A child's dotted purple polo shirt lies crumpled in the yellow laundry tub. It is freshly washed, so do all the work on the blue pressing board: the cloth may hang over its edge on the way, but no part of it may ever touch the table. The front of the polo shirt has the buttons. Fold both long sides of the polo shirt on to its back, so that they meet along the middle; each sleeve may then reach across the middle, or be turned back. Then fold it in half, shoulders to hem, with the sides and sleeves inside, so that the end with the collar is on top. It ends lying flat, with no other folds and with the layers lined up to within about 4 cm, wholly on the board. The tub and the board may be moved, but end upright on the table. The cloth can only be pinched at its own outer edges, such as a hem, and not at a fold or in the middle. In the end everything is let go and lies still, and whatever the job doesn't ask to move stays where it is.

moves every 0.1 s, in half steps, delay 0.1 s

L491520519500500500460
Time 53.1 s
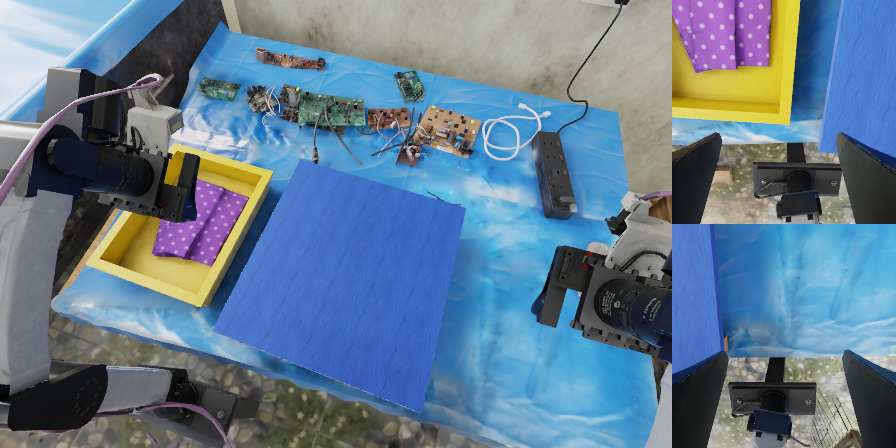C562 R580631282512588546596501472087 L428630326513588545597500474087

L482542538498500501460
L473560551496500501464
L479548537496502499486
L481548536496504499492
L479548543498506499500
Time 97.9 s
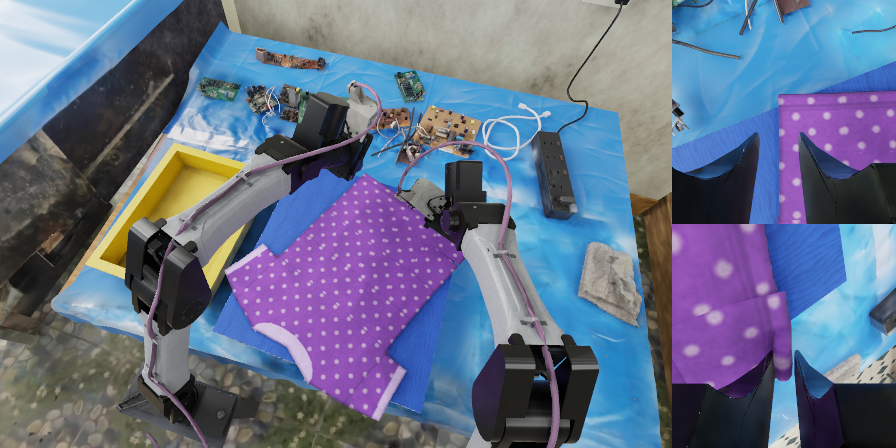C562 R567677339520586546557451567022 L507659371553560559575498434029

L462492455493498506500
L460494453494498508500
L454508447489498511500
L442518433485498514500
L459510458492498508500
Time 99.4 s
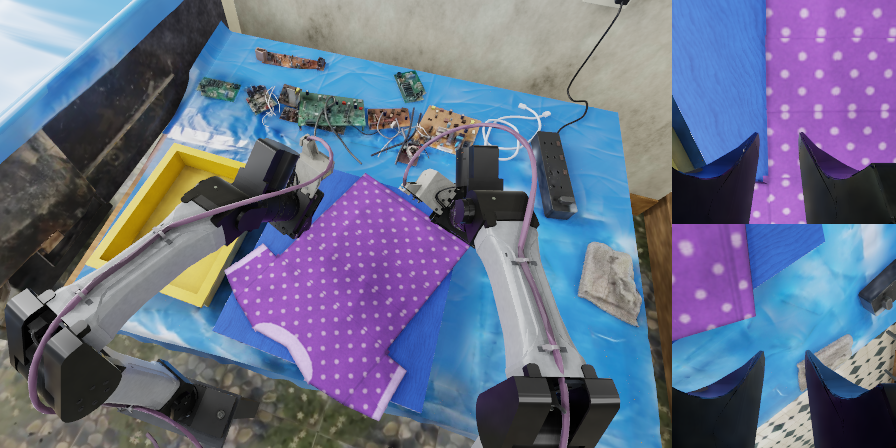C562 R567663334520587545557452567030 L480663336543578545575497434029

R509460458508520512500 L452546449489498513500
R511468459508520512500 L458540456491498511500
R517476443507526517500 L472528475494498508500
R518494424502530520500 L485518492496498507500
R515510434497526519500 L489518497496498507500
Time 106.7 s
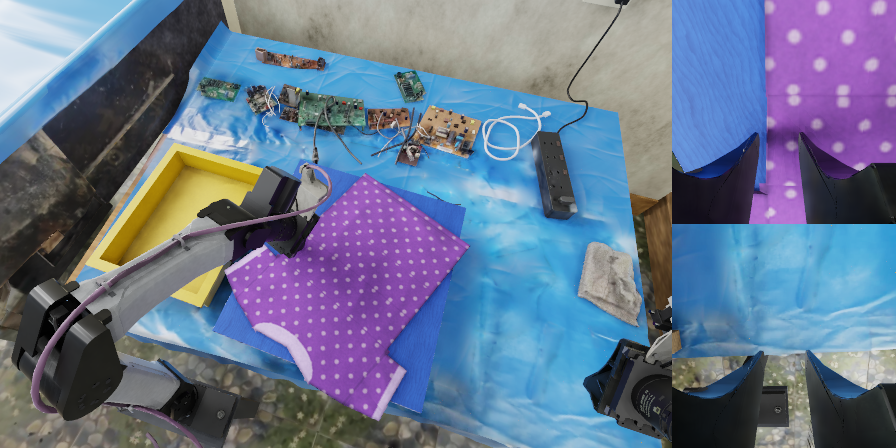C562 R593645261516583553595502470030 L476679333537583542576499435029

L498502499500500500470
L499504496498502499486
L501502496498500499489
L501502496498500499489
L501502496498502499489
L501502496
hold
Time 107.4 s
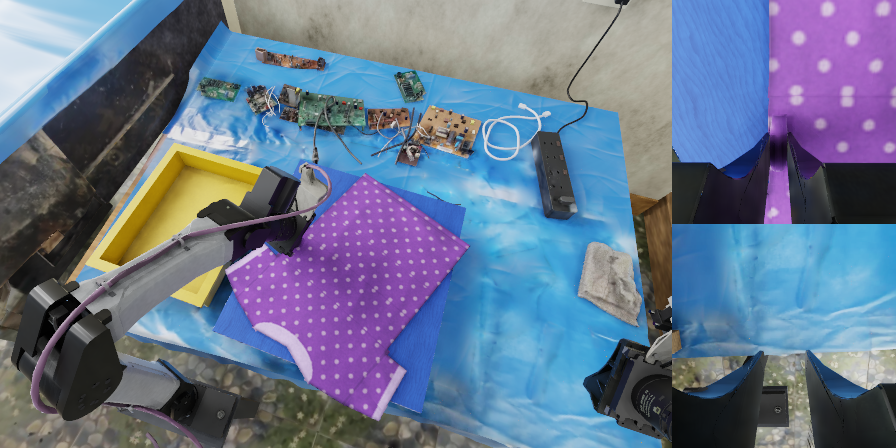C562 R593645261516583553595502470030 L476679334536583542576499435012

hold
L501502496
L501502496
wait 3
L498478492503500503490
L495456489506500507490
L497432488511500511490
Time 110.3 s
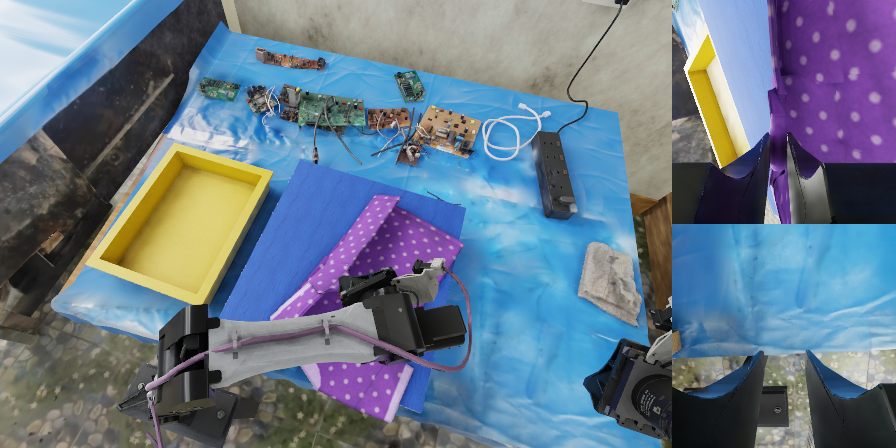C562 R593645261516583553595501470030 L502665306486558580542577452011

L507514517532498503490
L506512515528500503490
L506504513525500501490
L506500513523500500490
L508498512520502498490
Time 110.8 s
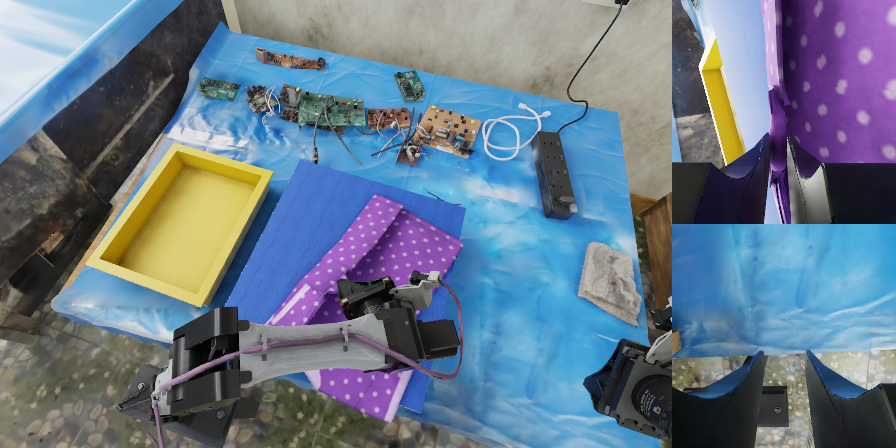C562 R593645261516583553595501470030 L500671307482551584539582458011

L509496510520502498490
L507494510519502501490
L507494510519502501490
L509496510519502501490
L509490510516502500490
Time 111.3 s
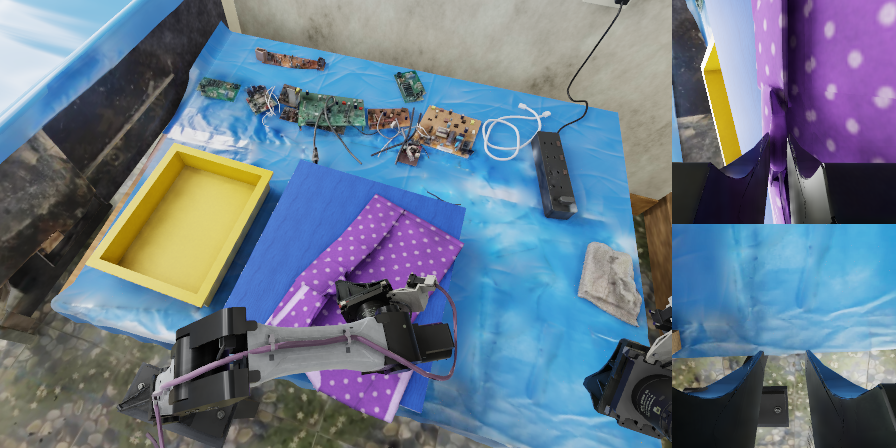C562 R593645261516583553595501470030 L500675308482548586538584461011

L511484509516502500490
L512480507516502498490
L512480507516502498490
L512480507514502498490
L512480507514502498490
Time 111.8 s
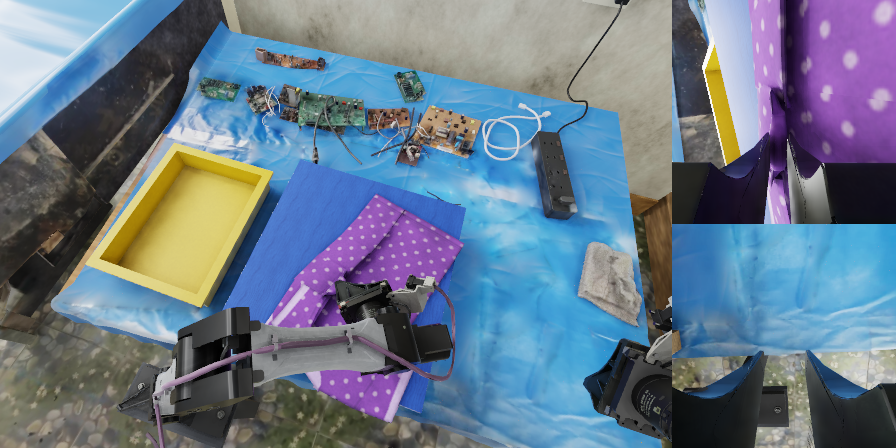C562 R593645261516583553595501470030 L499676308482547586537585462011

L512482507513502496490
L512484505509500495490
L509486504507500496490
L507490502
L504494501
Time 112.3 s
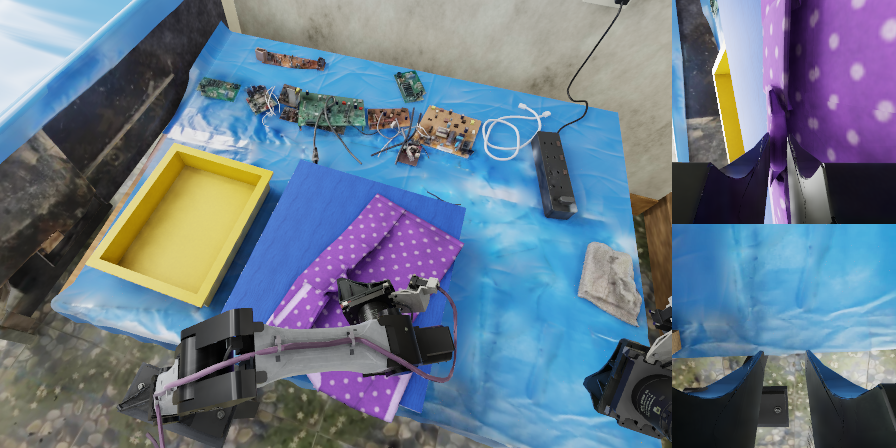C562 R593645261516583553595501470030 L501674309482541589537587467011

L502496499
hold
hold
hold
hold
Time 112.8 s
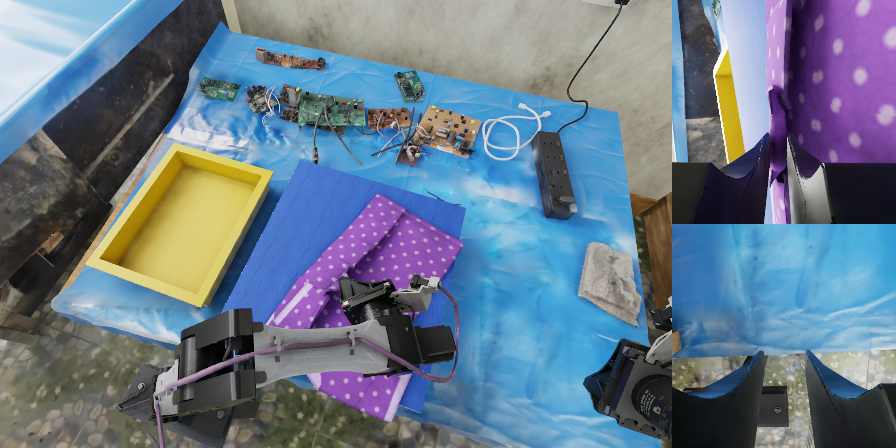C562 R593645261516583553595501470030 L501673309483541590538587468012

L499500498498500501523
L499500498498500501523
L500500500498500501518
hold
hold
hold
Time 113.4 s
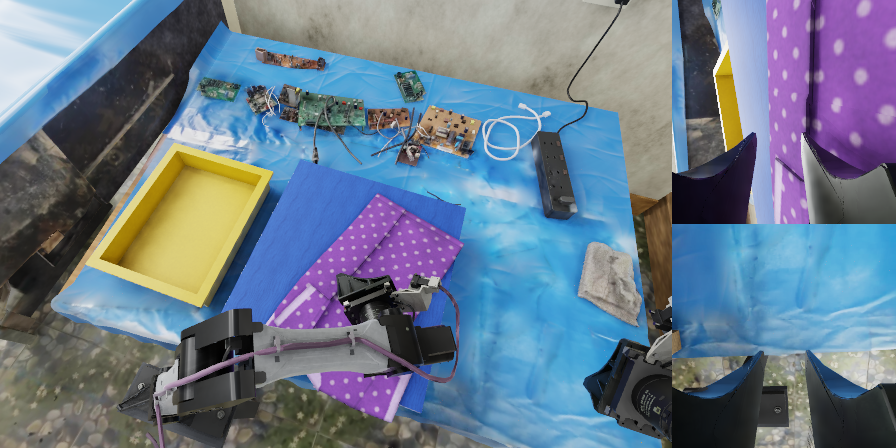C562 R593645261516583553595501470030 L501673309483541590538587468033

hold
hold
hold
L503480481
L506456461
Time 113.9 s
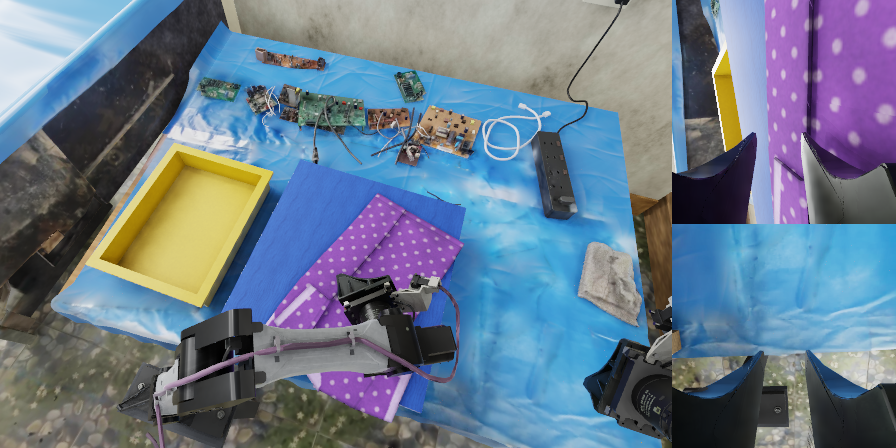C562 R593645261516583553595501470030 L501673309482542589537587467033

L518442453499500490500
L525440456498498480500
L528456467492494473500
L532474472485492469500
L536500471478492465500
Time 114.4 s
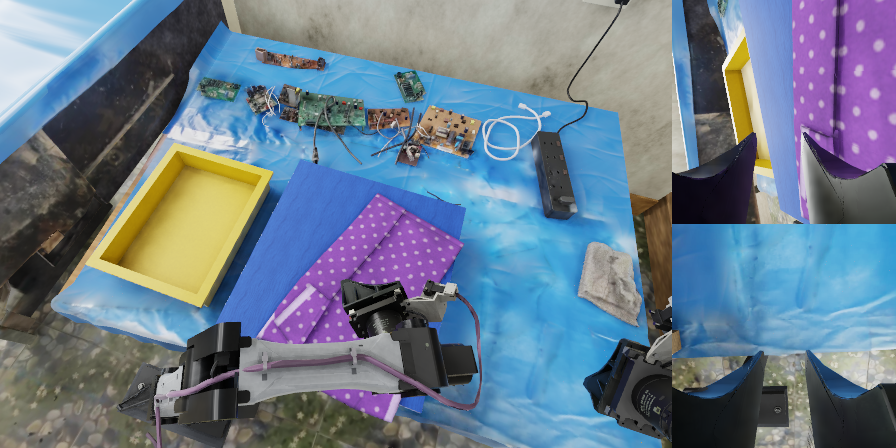C562 R593645261516583553595501470030 L504659301485545588540584464033

L539516468473494464500
L540524466469494465500
L542522465469494463500
L544518465468494461500
L542518465468494461500
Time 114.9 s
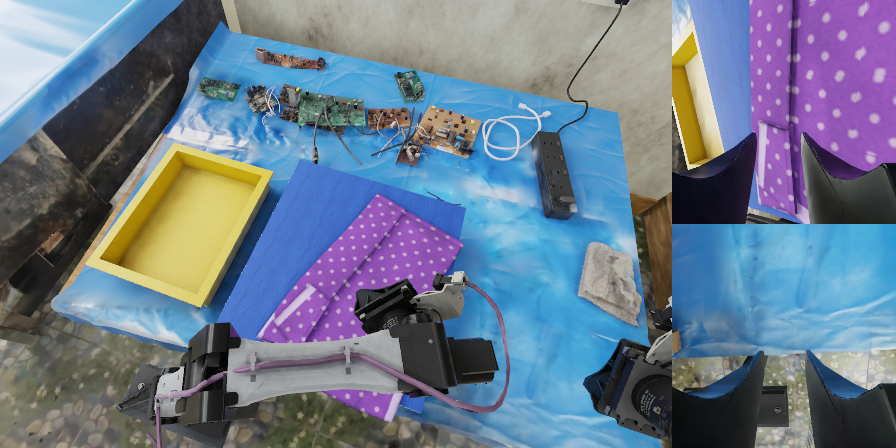C562 R593645261516583553595501470030 L512660296493561579559566454033

L542516465466494460500
L540510466465494458500
L540508466467492457500
L536504465467492457500
L529506469468492459500
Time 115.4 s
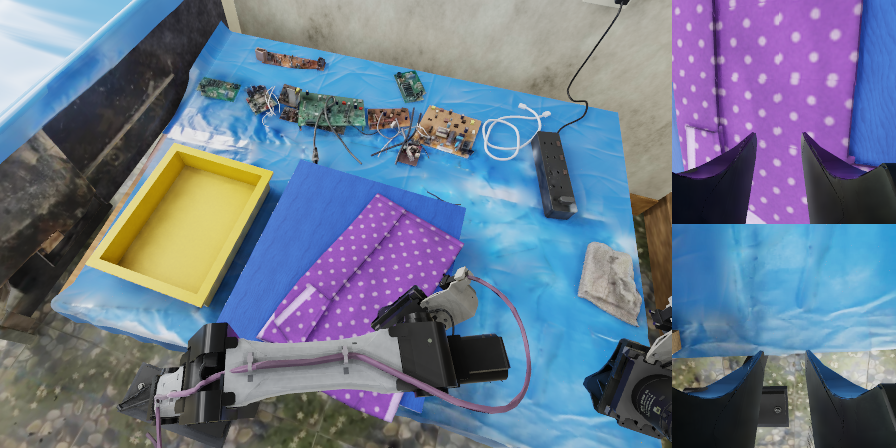C562 R593645261516583553595501470030 L523666289509575565574539445033

L522506473471492464500
L513506480475492472500
L503498489482494480500
L500496494485494483500
L501492496487494483500
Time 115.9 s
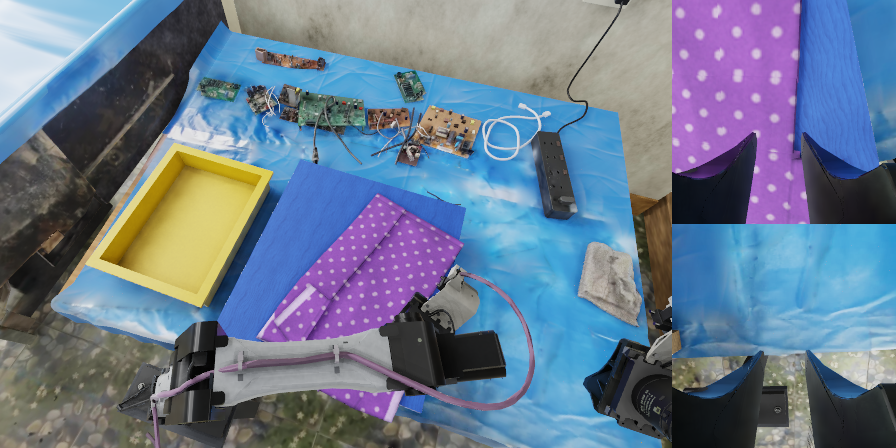C562 R593645261516583553595501470030 L529670284521582554580517443033

L503492497486494481500
L501490498486494481500
L501490498487494483500
L501490496489494482500
L498488499492496486500
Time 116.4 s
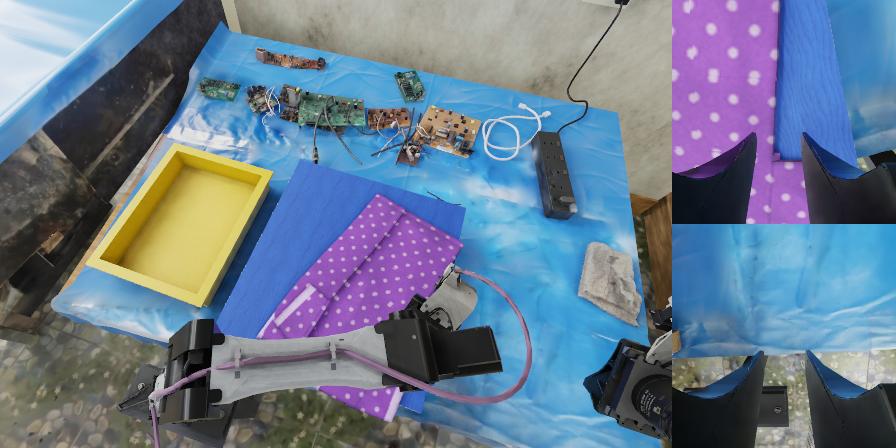C562 R593645261516583553595501470030 L532672282527583549582507443033

L492486500493496490500
L491482505496496493500
L491482507498496492500
L492480508498496492500
L490482509498496492500
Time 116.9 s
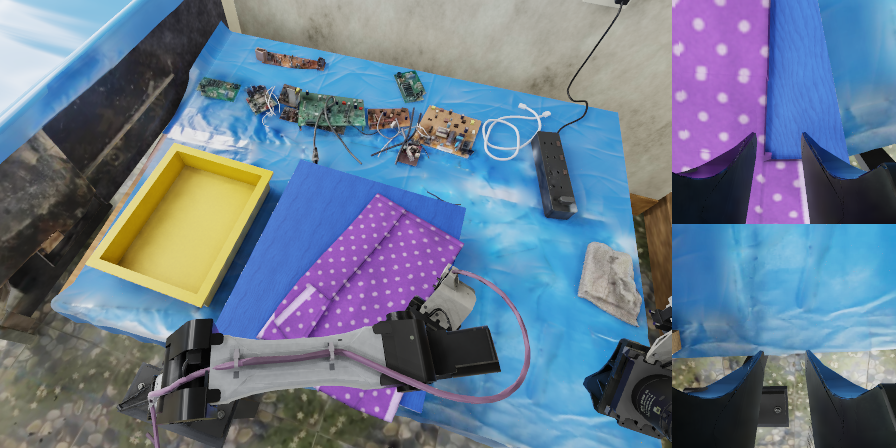C562 R593645261516583553595501470030 L532673281529584547583503444033

L491482507498498494500
L495490504
hold
L498506501
L500504500
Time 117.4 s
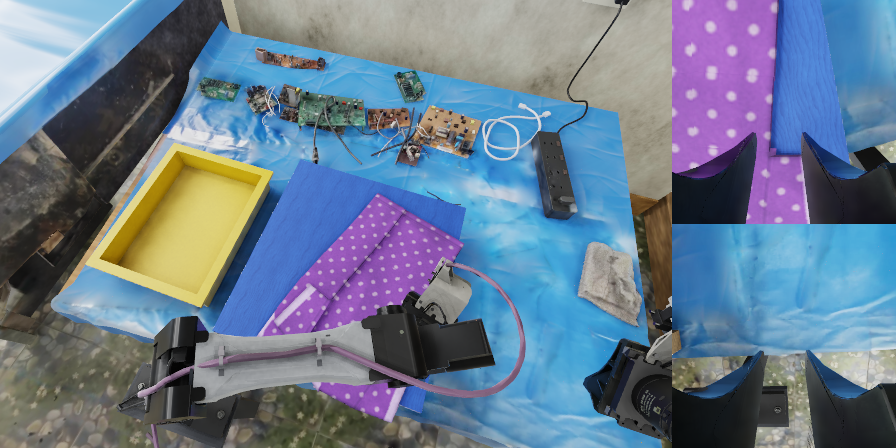C562 R593645261516583553595501470030 L531670282531583546583500445033

hold
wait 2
L500508516500506500500
L499514527500512500500
L492516529501514504500
L491514521502514506500
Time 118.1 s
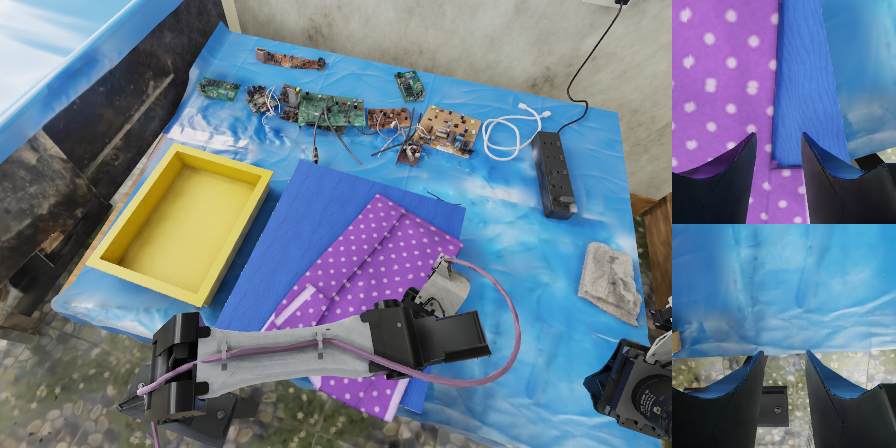C562 R593645261516583553595501470030 L532672285532583546583498444033

L499508513501512502500
L503508510501510502500
L501508510501508502500
L500508506501508502500
L499514504501506504500
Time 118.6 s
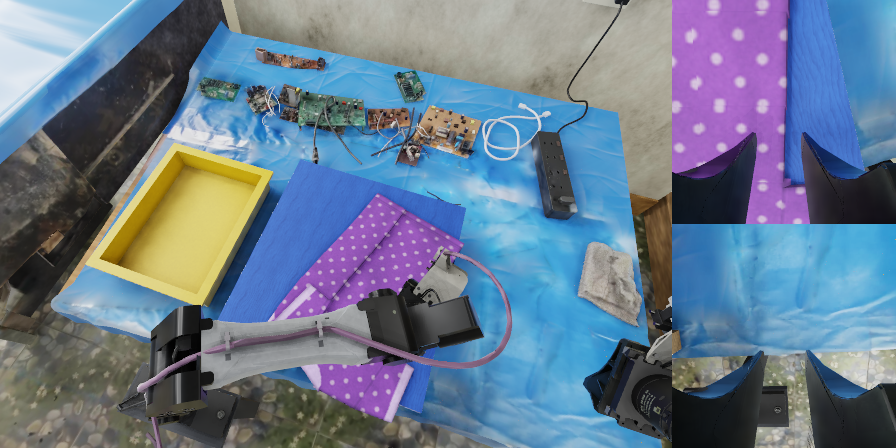C562 R593645261516583553595501470030 L532674288534583544580499440033

L499516504501506504500
L504516505
L499516504
L498514501
L498516499
